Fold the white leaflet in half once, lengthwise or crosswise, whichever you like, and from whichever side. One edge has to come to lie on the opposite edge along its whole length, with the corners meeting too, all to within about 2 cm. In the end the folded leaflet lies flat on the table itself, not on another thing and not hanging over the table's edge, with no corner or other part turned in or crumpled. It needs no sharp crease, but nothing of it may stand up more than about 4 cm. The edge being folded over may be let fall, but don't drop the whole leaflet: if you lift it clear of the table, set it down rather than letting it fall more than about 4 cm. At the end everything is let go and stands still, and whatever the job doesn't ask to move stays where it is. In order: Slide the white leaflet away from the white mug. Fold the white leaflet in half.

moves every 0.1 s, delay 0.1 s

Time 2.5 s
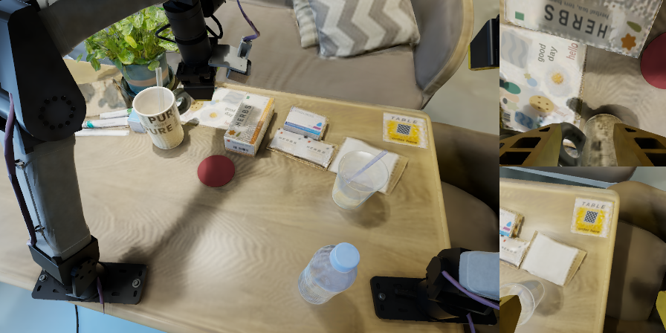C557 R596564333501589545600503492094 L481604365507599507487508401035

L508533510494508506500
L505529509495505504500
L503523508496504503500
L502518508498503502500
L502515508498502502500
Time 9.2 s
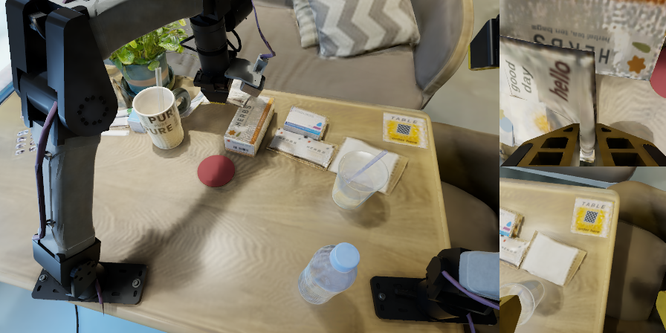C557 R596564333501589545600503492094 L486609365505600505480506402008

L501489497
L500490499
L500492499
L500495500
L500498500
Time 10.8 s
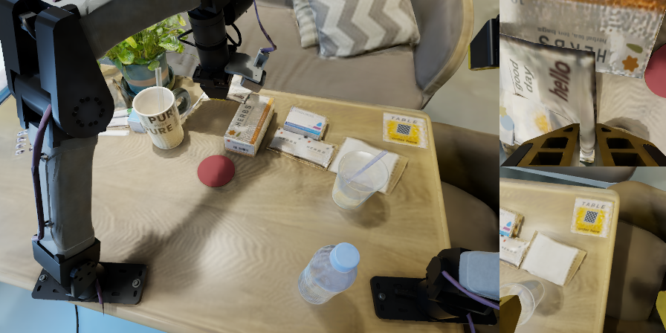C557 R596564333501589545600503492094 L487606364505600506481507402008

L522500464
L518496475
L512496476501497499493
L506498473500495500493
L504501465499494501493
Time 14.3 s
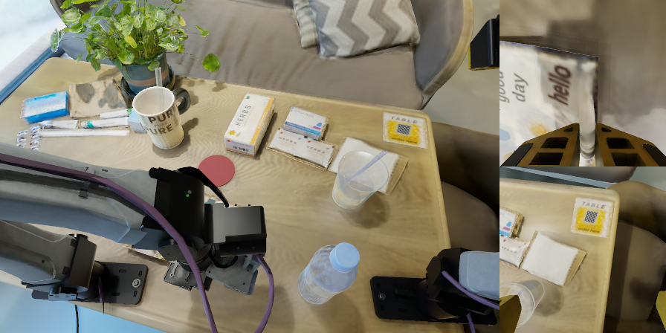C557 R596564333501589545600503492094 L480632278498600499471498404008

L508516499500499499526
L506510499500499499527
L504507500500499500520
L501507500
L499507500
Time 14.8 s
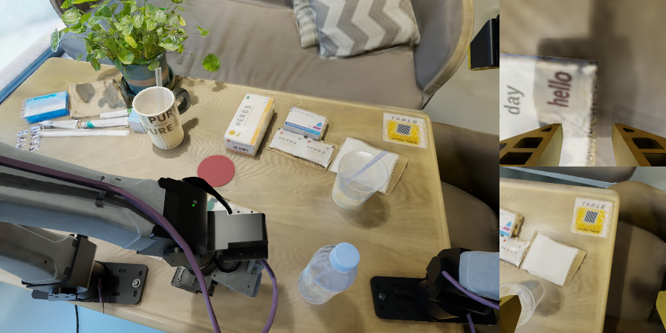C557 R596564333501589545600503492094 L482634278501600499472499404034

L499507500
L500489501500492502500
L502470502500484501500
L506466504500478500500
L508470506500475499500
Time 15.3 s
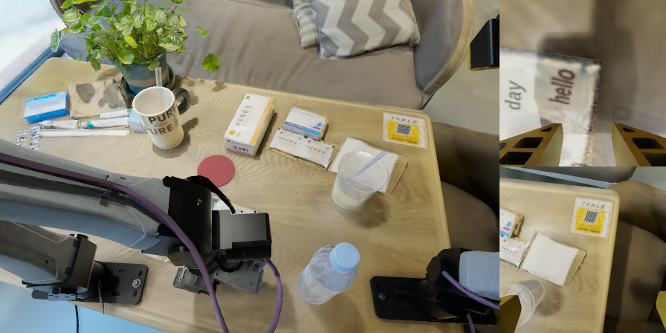C557 R596564333501589545600503492094 L484631278500600499482499402034

L504481507500473500500
L502488509499472501500
L506490510500471501500
L510491511500471500500
L511493511500472500500
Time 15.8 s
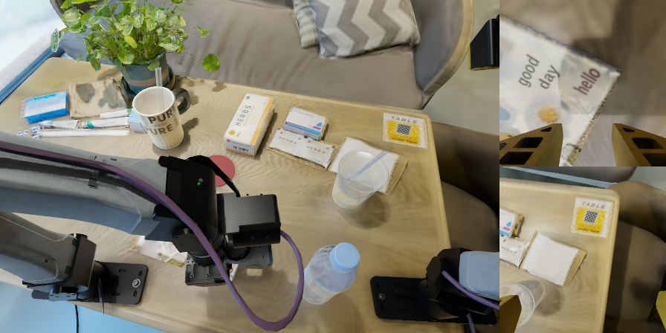C557 R596564333501589545600503492094 L486627280500600499511499401034

L510494512500471501500
L510494512500471501500
L511494511500471500500
L511494511500472500500
L511494512500472500500
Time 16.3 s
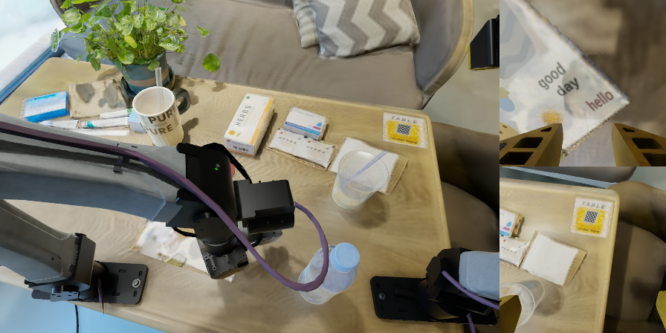C557 R596564333501589545600503492094 L490626284500600500546500411034

L512494512500471500500
L511494512500471500500
L510494512500471501500
L510494512500471501500
L509494512500473501500
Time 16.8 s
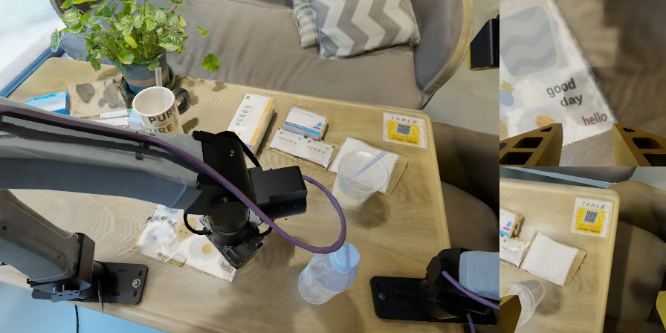C557 R596564333501589545600503492094 L495625287500600500571499429034

L508495511500476501500
L506495510500479501500
L506495509500480501500
L505495510500480501500
L506495510500480501500
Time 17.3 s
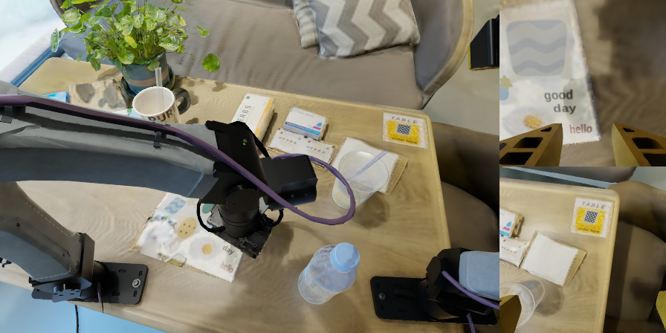C557 R596564333501589545600503492094 L498624290501600499588499453034

L504496508501485501500
L501497506501491501500
L499497505501495502500
L499497504501497502500
L499497505
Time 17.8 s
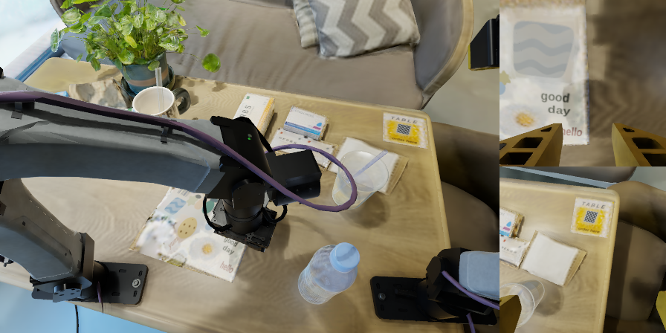C557 R596564333501589545600503492094 L499624291501600499593499463034

L500497505
L500497505
L499498504
L498499503
L498500502
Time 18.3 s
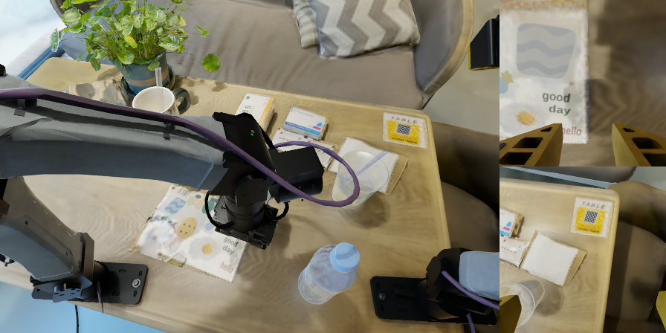C557 R596564333501589545600503492094 L500623291499600499593500464034

hold
hold
hold
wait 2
L499515497
L496529494
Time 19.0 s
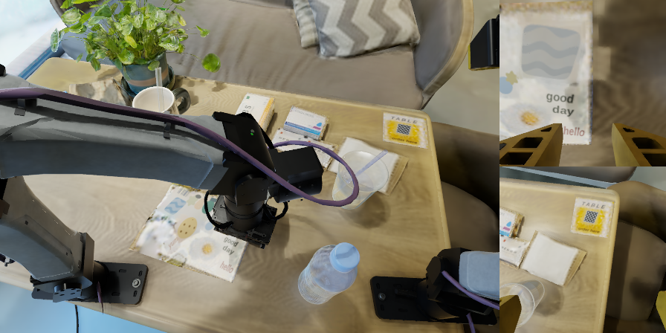C557 R596564333501589545600503492094 L499624292499600500594501465034

L495531493
L497530495
L504525497
L505521498500501497500
L502520497
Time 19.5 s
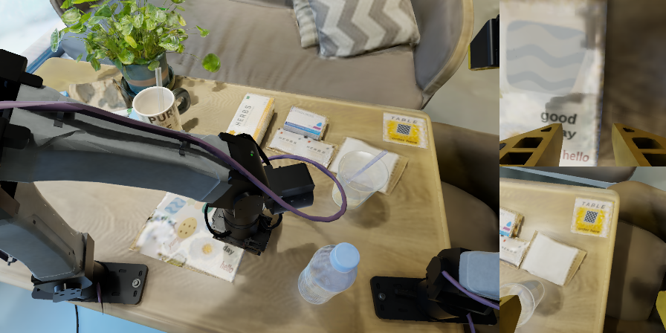C557 R596564333501589545600503492094 L498634291498600500594502466034

L501515497
L501512496
L500509496
L499508496
L499508496499501499466
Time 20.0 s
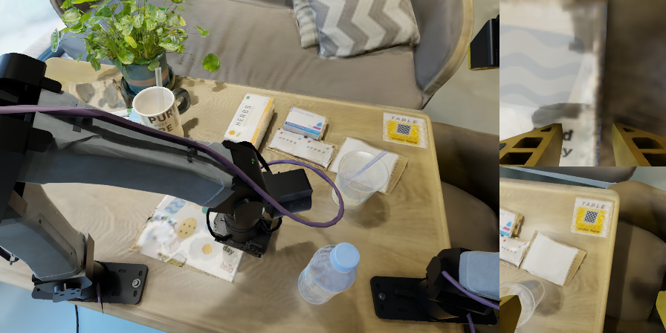C557 R596564333501589545600503492094 L498636292499600500594501466034

L499508496499501499466
L499509495499501499485
L497508495499502500493
L496508495499501501493
L496508495499501501493
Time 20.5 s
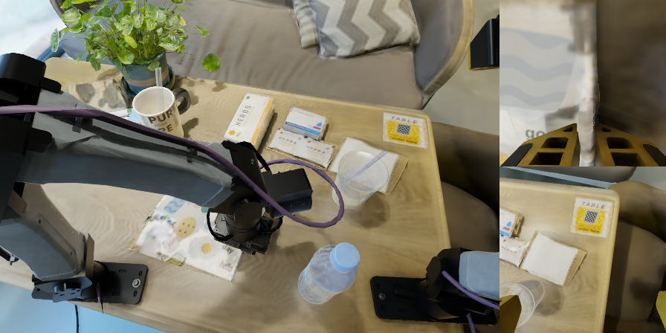C557 R596564333501589545600503492094 L499636292500600501594500466008

L494495496
L493483496
L485462499
L478441502
L468429507499500498493
L457430511
L447452510498500502493
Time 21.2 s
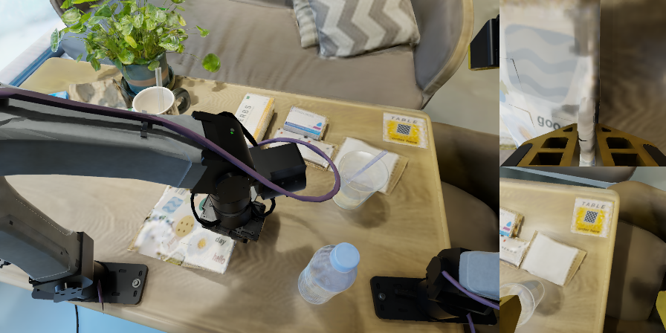C557 R596564333501589545600503492094 L494621294502600502594498467008

L445470507498501504492
L448482506497502504492
L460491501497503504492
L461495502498504502492
L460498504498504501492
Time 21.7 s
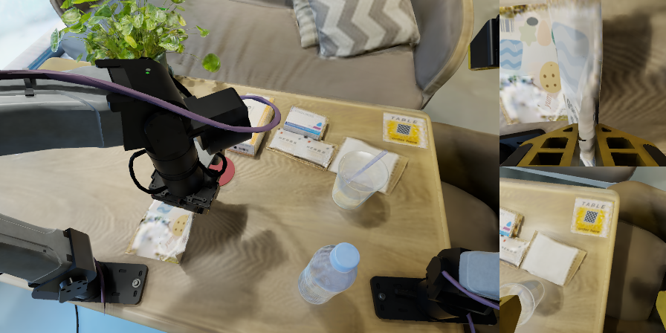C557 R596564333501589545600503492094 L477610300500600501596500471008

L453499507
L463497505499503500492
L466504503499504499492
L466511504499505500492
L462517506499504499492
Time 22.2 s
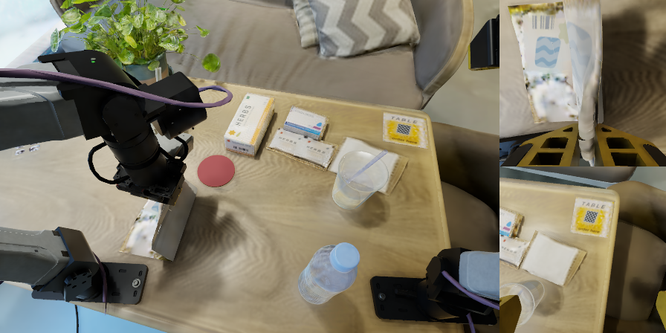C557 R596564333501589545600503492094 L462611304499600500596501473008

L470523507501505498493
L477530508502506497492
L487527506502506497492
L494530507503505496492
L500533508504505496492
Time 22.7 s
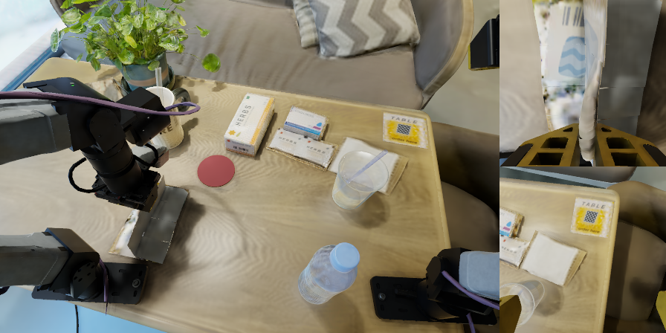C557 R596564333501589545600503492094 L449622305497600496597502474008

L502539506504504497492
L500545507504502500492
L494539511506501504526
L489526509506501507526
L502502516509501499520
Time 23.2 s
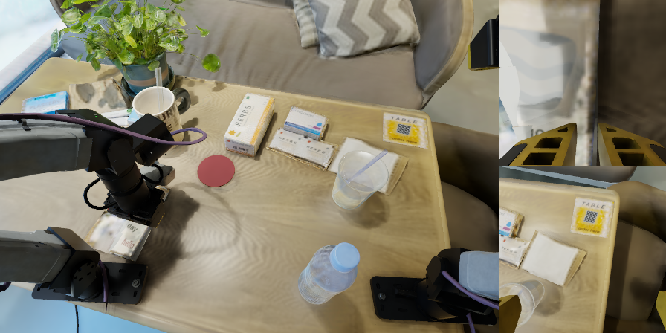C557 R596564333501589545600503492094 L448635303498600491596500472033

L505497515509501497500
L504497509506501497500
L503497507504501498500
L502482504503501498500
L500469501
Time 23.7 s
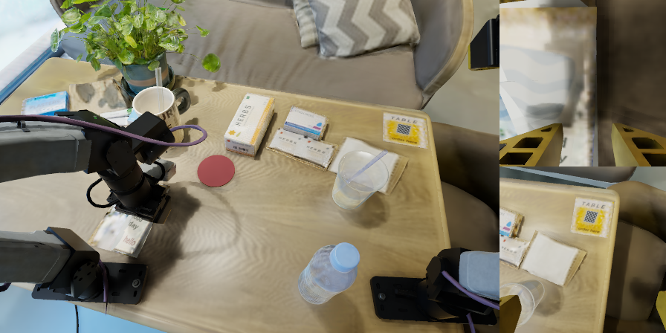C557 R596564333501589545600503492094 L449634307500600499596500471033

L500454501501501499510
L499449499500500499510
L496448496500500500531
L494448494500500499526
L494446494501501499539
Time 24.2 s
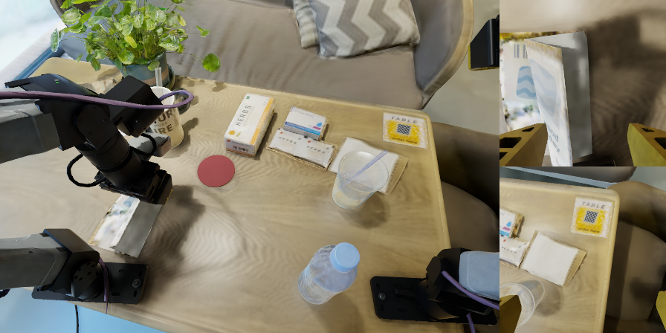C557 R596564333501589545600503492094 L452617311505600507596497471062

L494446495502501498526
L495464493500501499514
L494483491
L495497489496501502500
L497500492496501501500
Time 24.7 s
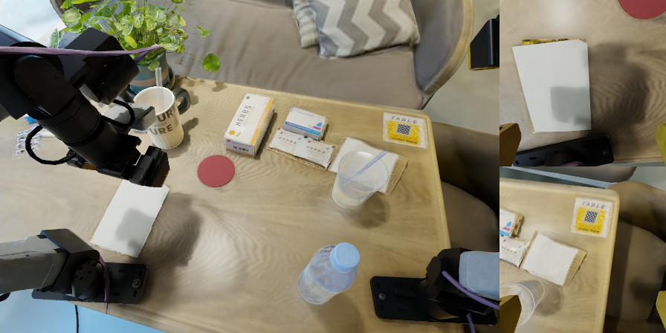C557 R596564333501589545600503492094 L450601311507599511595496471094

L499499495
L499499496
L500499497
L501499498
L502499499
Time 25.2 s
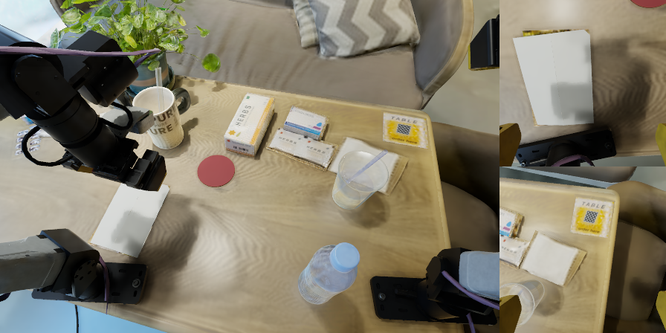C557 R596564333501589545600503492094 L449601310506599509595497470094

L502498500
L502498501
L502499501
hold
hold
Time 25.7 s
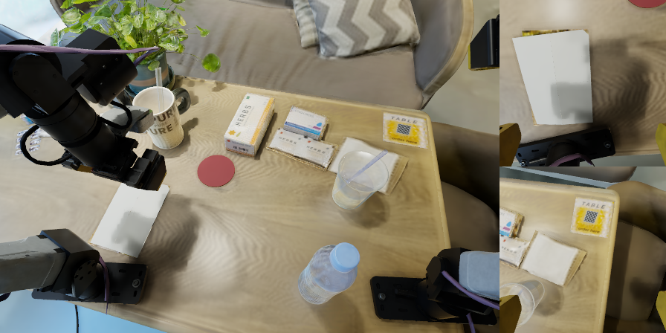C557 R596564333501589545600503492094 L450601310507599509595496470094

hold
hold
hold
hold
hold
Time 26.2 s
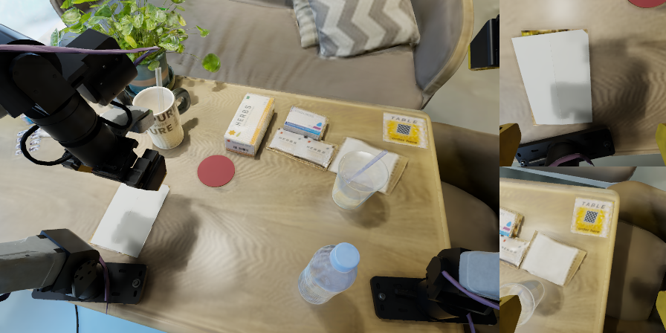C557 R596564333501589545600503492094 L450601310507599509595496470094

hold
hold
hold
hold
hold
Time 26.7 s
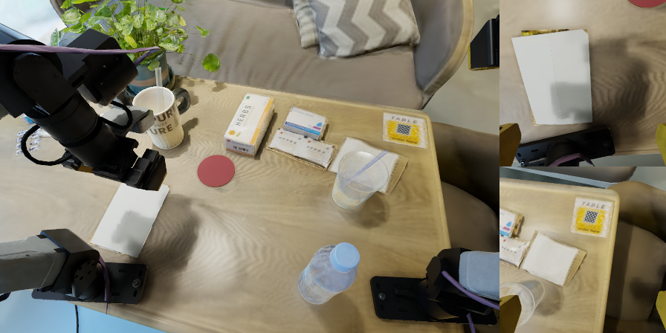C557 R596564333501589545600503492094 L450601310507599509595496470094

hold
hold
hold
hold
hold
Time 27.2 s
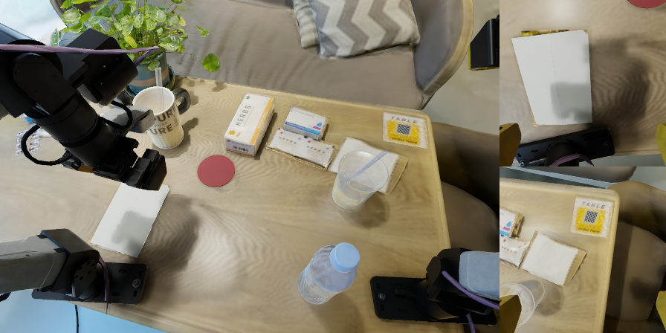C557 R596564333501589545600503492094 L450601310507599509595496470094

done
